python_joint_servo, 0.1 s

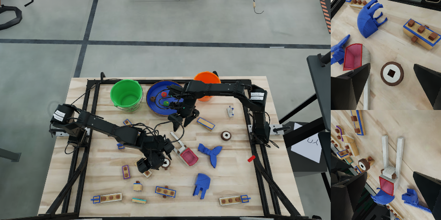R joints -20 116 87 -58 -38 28, 40 -56 104, -56 27 -78, 49 -66 -58, 77. L joints -11 102 64 -14 14 45, -130 29 94, -35 -52 -78, -54 79 -28, 72. Camera -297 9 1021, 43 1 -90, -1 -100 -2
right.servo_j([-0.354, 2.031, 1.516, -1.006, -0.671, 0.486])
right.gripper.move(0.077)
left.servo_j([-0.194, 1.784, 1.110, -0.250, 0.236, 0.783])
left.gripper.move(0.072)

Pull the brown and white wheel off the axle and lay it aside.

right.gripper.move(0.078)
left.servo_j([-0.159, 1.818, 1.168, -0.368, 0.254, 0.627])
